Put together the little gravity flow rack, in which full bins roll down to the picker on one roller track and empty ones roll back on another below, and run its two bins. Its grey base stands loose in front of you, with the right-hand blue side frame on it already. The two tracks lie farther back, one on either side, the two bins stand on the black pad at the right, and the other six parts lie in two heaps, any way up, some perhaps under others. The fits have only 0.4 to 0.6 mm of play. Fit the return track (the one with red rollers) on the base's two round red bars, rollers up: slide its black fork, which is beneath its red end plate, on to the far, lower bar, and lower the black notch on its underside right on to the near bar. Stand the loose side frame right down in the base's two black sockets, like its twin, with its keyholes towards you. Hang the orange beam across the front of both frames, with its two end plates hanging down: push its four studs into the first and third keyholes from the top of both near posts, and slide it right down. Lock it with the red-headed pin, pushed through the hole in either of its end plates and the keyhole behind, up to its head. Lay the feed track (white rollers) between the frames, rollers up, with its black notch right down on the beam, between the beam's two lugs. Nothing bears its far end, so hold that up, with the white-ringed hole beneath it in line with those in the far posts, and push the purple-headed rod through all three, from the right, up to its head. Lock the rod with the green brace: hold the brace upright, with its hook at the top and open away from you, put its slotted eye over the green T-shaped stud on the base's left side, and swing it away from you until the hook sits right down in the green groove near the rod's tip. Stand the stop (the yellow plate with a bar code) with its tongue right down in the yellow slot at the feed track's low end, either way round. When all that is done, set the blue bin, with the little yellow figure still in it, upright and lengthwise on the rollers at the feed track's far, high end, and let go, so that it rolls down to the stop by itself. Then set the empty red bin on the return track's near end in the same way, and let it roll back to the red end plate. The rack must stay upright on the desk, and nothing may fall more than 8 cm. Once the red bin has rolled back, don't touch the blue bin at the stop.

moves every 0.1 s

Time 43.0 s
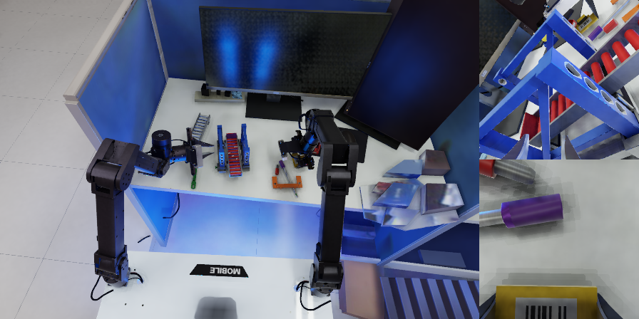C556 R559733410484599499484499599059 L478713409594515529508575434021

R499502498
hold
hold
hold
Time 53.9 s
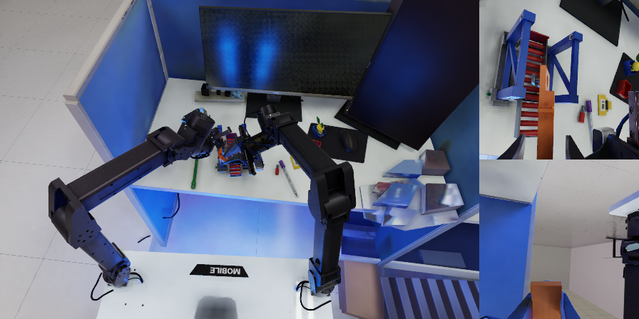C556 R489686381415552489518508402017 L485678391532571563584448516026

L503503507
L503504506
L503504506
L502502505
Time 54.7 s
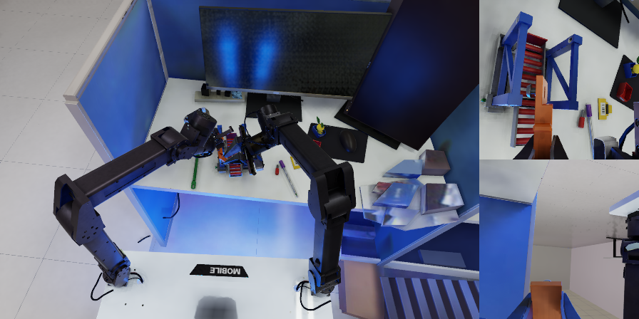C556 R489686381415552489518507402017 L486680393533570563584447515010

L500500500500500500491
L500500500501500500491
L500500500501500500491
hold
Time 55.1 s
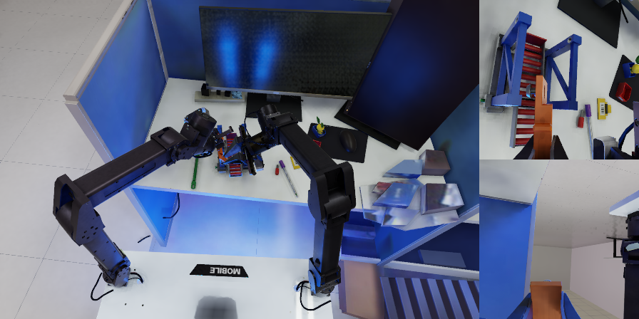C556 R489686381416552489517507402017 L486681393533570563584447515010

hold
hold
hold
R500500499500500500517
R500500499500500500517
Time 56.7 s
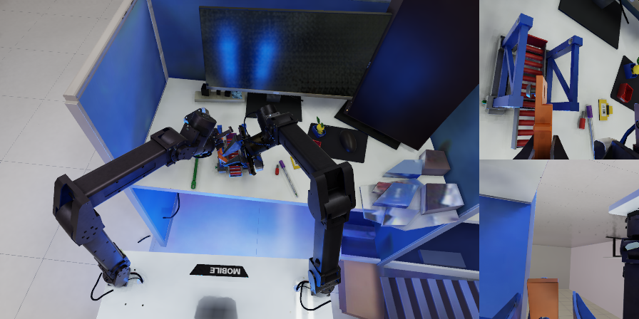C556 R489686380416552488518507402032 L486681393532570564584448515010

R523486504
R526490505511496499500
R521498503521492499500
R517506503531488498500 L500503493502514505491
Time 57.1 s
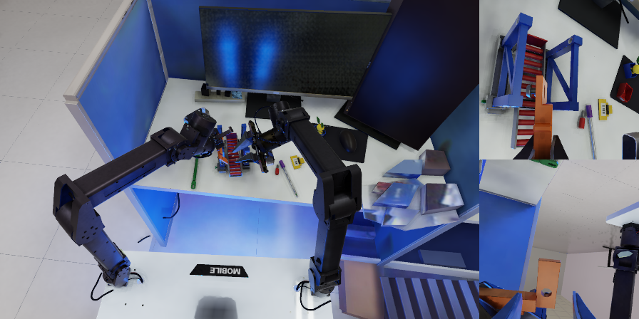C556 R498683382417555493523522405032 L486681393534570563585448512010

R516510506537487497500 L500508486505527510491
R516512509540486497500 L503512486507535513491
R516511510541486497500 L507515490508537513491
R516511510541486497500 L510517493508538513491
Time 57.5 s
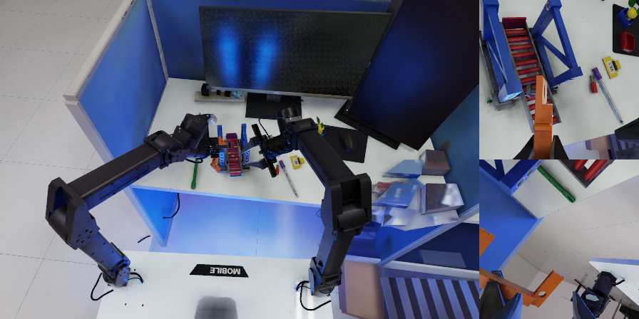C556 R504688383420559506539560430032 L486685388548571552588460473010

R515510510542486497500 L512520495508538514491
R515510511542486497500 L514523497508539514491
R515509511542486497500 L515523498508539514491
R515508512542486496500 L516525499507539514491
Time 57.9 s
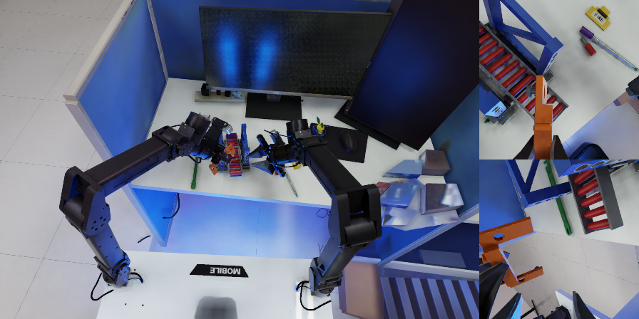C556 R510692384420557520551582473032 L491693387556575534570479432010

R515508511543486496500 L517527500507539514491
R515507511543485497500 L518529502507538513491
R515506511543485497500 L519530504507538513491
R513504509541485497500 L519529508505535512491
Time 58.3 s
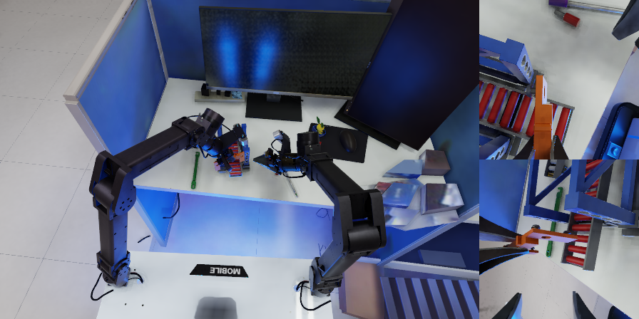C556 R516697386419549531556581517032 L496702390555581518539494408010

R512504508540486498500 L519529510504532511491
R509502507534488498500 L510520507502519506491
R507502506529489498500 L502510504500509503491
R505500504521492499500 L500502504499503500491
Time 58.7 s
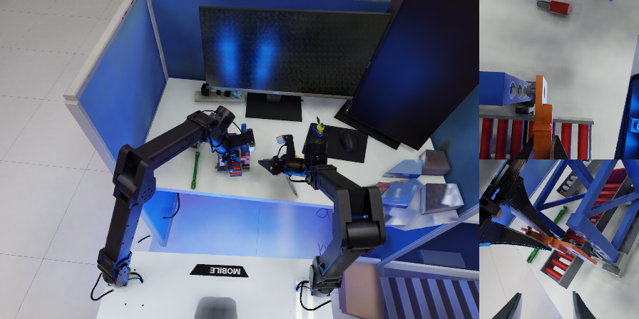C556 R520699387415538537553562558032 L501709395551586509514502401010

R503500503514495499500 L499503504
R501499502508497500500 L499505501497501500491
R500499501504498500500 L500504499497502500491
L500502497
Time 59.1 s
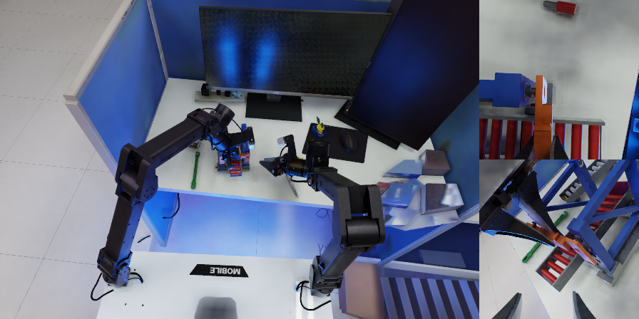C556 R521699388414535538552556565032 L500710397551586508513502401010

L500502497
L500503497
L500503497
L500502497
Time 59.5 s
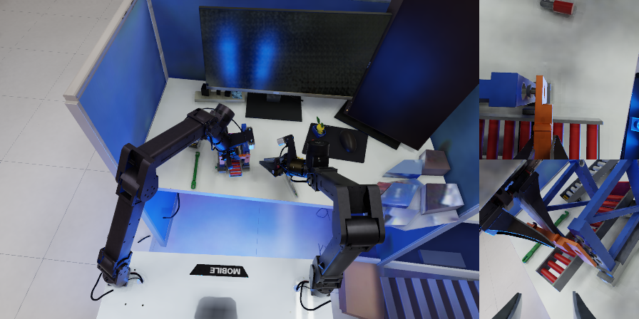C556 R521699387414535538551556565032 L500710397551586507513500401010

L500501498
hold
hold
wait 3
L500499500501500499491
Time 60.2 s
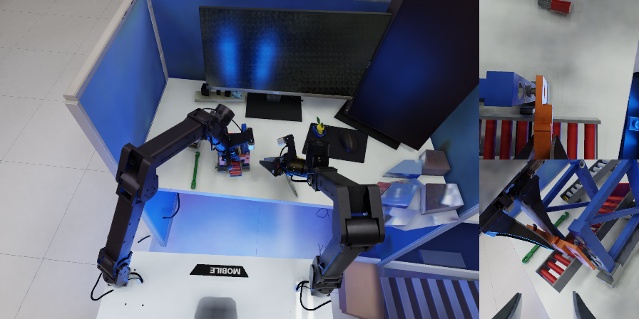C556 R521699388414535538551555566032 L500711396551586506512499401010

hold
L500498501
L501495501
L501496501
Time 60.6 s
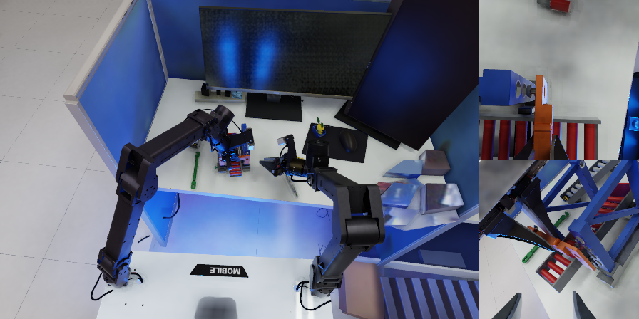C556 R521699388414535538551555566032 L500711396551586506512500401010

L500497501
hold
hold
hold
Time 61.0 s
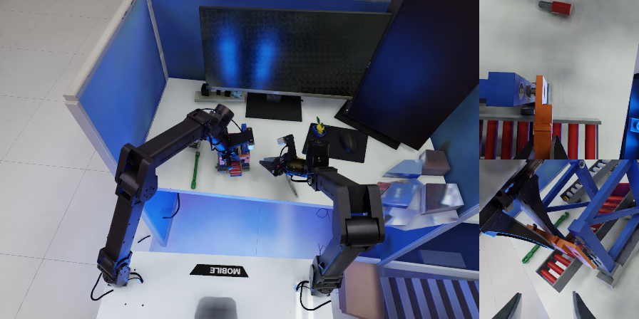C556 R521699388414535538551555566032 L500710396552585507512500401010

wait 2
L500500502
L499500504
L499501505
L498504504
L498505506
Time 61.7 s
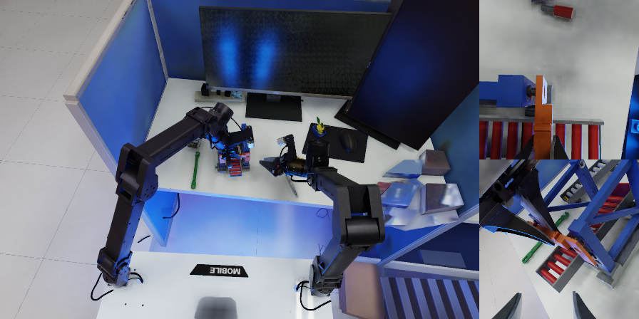C556 R521699388414535538551555566032 L501709397553585506512500401010

L498504507
L498504507
L497504507
L497504507
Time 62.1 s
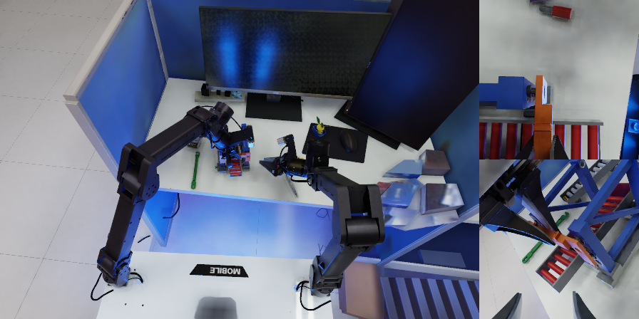C556 R521699388414535538551555566032 L501709397553585505511498401010

L497504507
L497504507
L497504507
L500500500500500500491
L500500500
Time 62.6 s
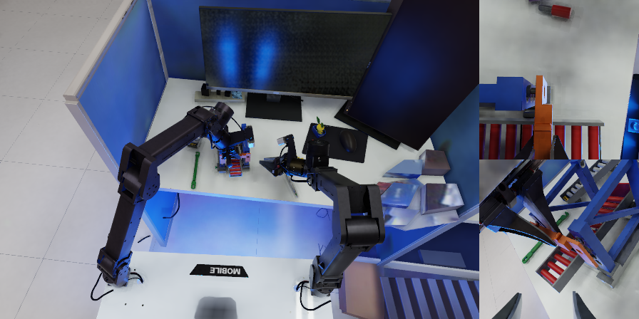C556 R521699388414535538551555566032 L501710398553585504511498401010

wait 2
L500500500
L500500499
L500500498
L499500498501499501491
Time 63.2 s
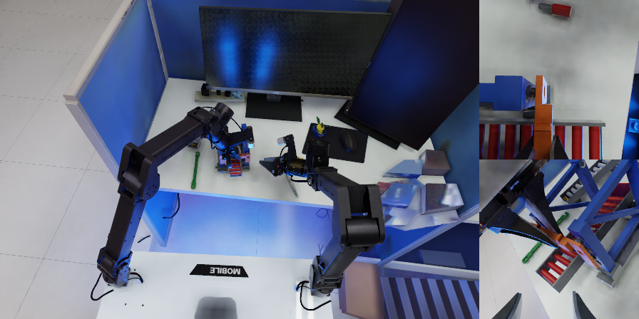C556 R521699388414535538551555566032 L501710398553585504511498401010

L499499497
L499498495501499501491
L500498494
L501499493
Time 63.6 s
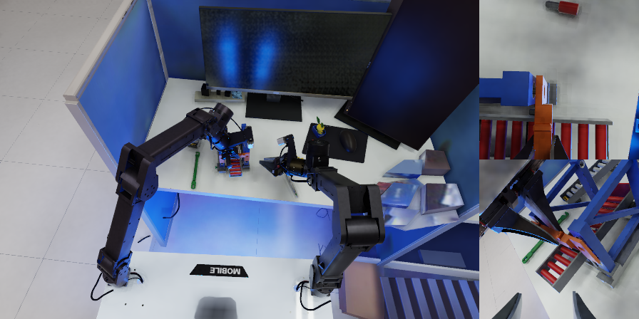C556 R521699388414535538551555566032 L500711398552585508512502401010

L501499493
L500499493
L500499493
L500499494
L500500495
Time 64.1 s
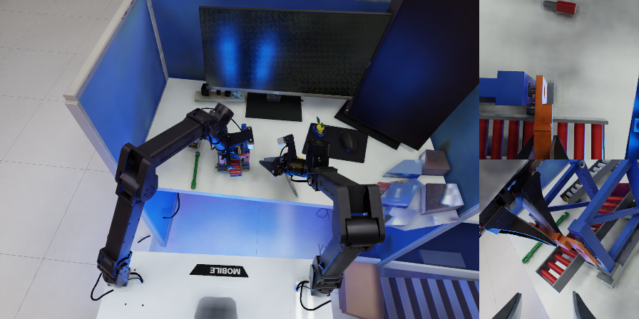C556 R521699388414535538551555566032 L500710397552585507512501401010

L500500497
hold
hold
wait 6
L501500502
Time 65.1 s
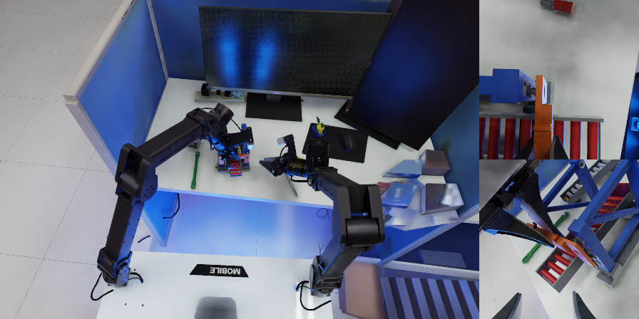C556 R521699388414535538551555566032 L500710397552585507512501401010

L500500503
L499502504
L498503505
L497503506
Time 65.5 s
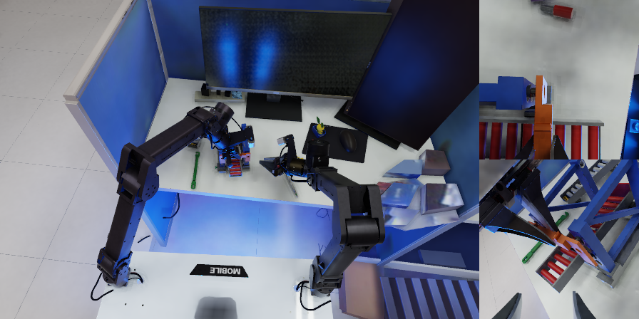C556 R521699388414535538551555566032 L501709397553585505512499401010

L496503508
L496503508
L496503507
L496503507
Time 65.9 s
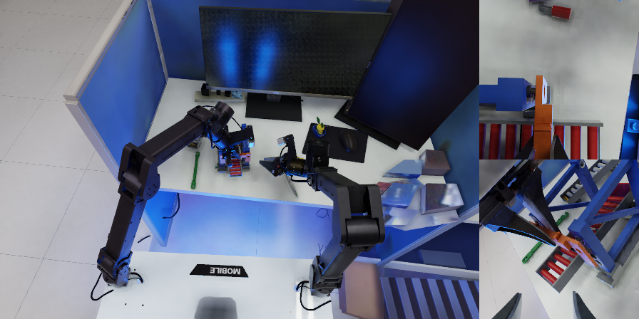C556 R521699388414535538551555566032 L501709397553585504511498401010

L496503507
L495503508
L495503508
L496503507
L500500500500500500491
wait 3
L500500499
L500500498
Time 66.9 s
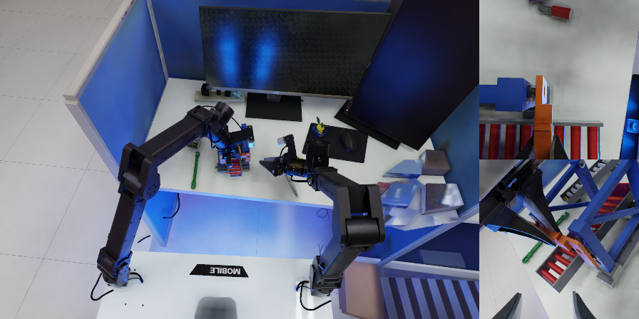C556 R521699388414535538551555566032 L501710397553585504511497401010

L500500498
L499499497501500501491
L499498497502499501491
L499497496
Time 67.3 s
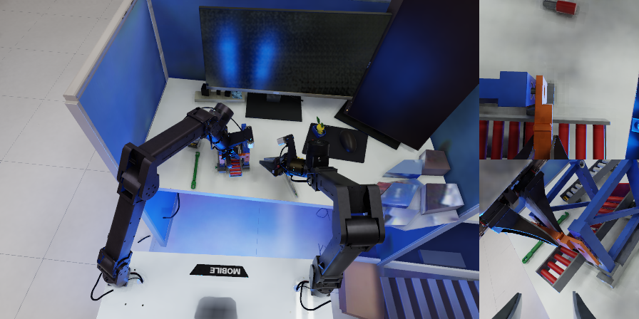C556 R521699388414535538551555566032 L500711398552585507512501401010

L500497494
L501497492
L501498492
L500498492
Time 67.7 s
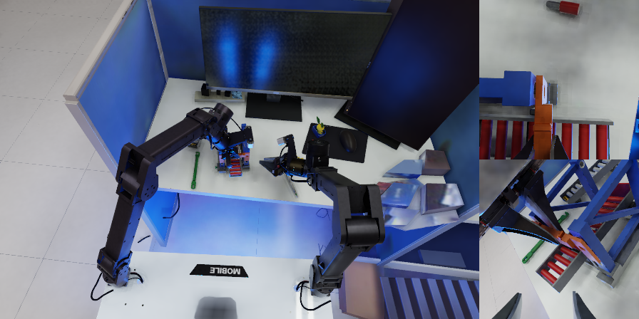C556 R521699388414535538551555566032 L500711399552585508512502401010

L501497492
L501498492
L500499494
L500499495
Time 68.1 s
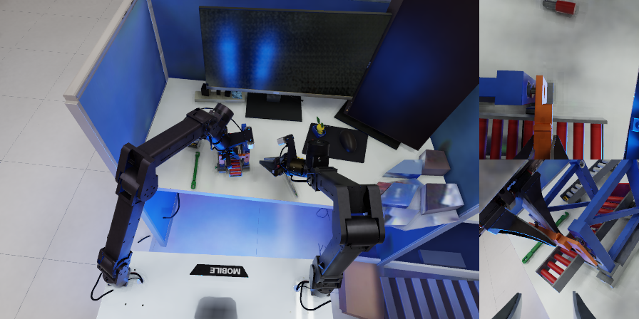C556 R521699388414535538551555566032 L500710398552585507512501401010

L500499497
L502500500
L502500500
L502500500
L502500500
hold
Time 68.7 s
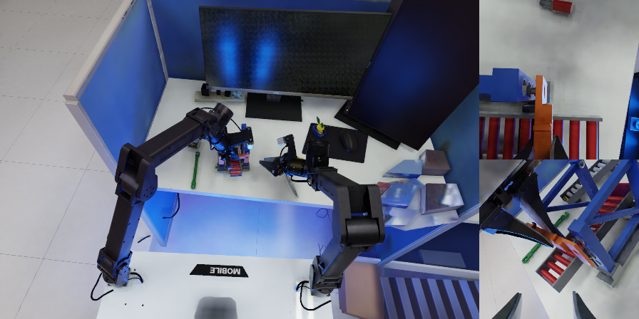C556 R521699388414535538551555566032 L500710397552585506512500401010

hold
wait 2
L500501501
L499501503
L499500505
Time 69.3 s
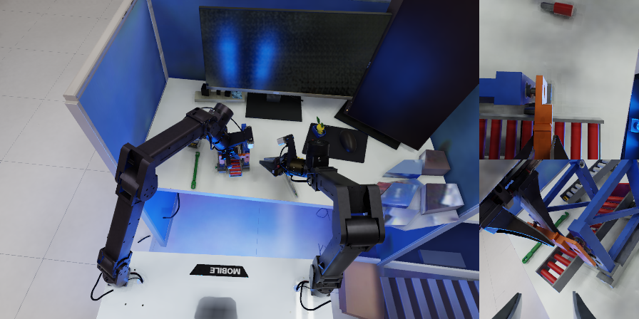C556 R521699388414535538551555566032 L500710397552585506512500401010

L499501505
L498501506
L497501508
L497501508
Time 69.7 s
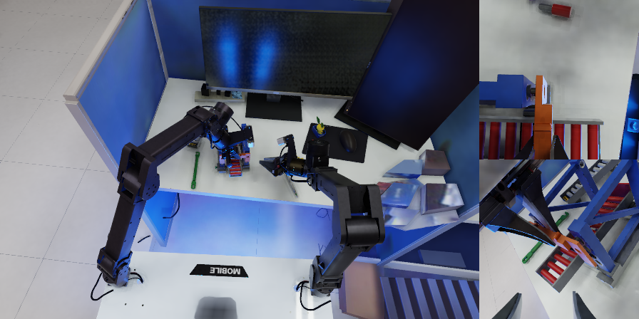C556 R521699388414535538551555566032 L501710397553585504511497401010

L497501507
L497501508503499502491
L497501508503499502491
L496501508503499501491
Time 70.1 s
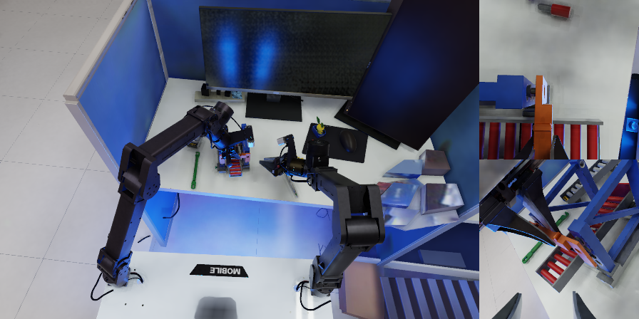C556 R521699388414535538551555566032 L501710397553585503511497401010

L496501508503499501491
L497501507503499501491
L497500507503499501491
L500500500500500500491
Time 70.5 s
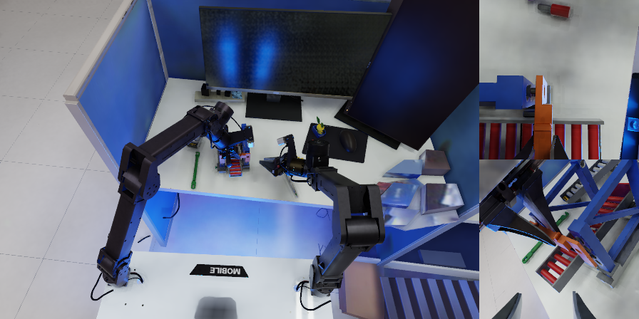C556 R521699388414535538551555566032 L501710398553585503510498401010

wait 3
L498501501
L496502501
L496500501
L496497501
L500496496
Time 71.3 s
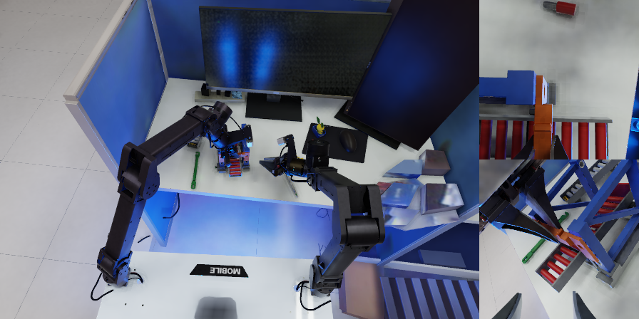C556 R521699388414535538551555566032 L500710399553585505511499401010

L502496496
L504497497
L505499497
L505500497
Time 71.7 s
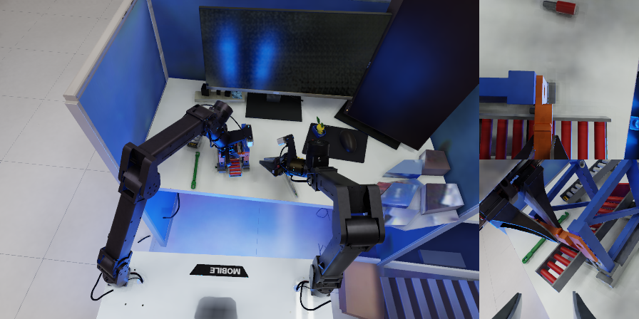C556 R521699388414535538551555566032 L500710399552585504511499401010

L505502498
L503503498
L501503497
L499501497
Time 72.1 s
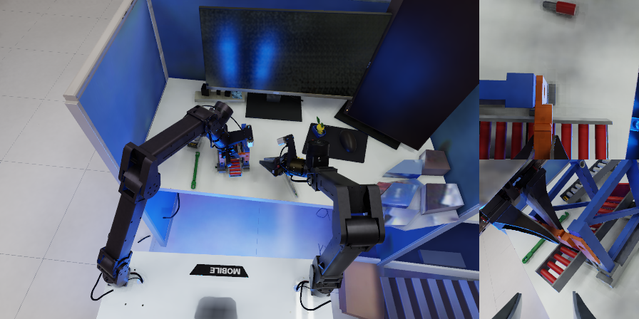C556 R521699388414535538551555566032 L500711399553585504511498401010

L498499497
L499497498
L501496499
L501496499
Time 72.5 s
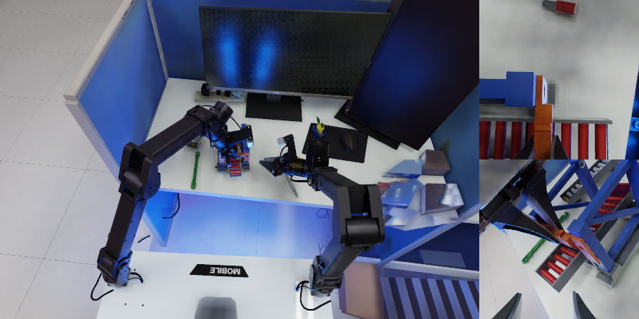C556 R521699388414535538551555566032 L500710399552585504511498401010

L501497499
L501497499
L501497499
L501497499
L501498499
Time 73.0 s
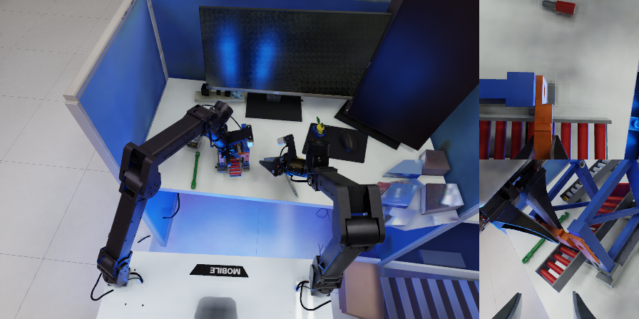C556 R521699388414535538551555566032 L500710399552585504511498401010

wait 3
L500501499
L500503500
L500505500
L500507501
L500508501
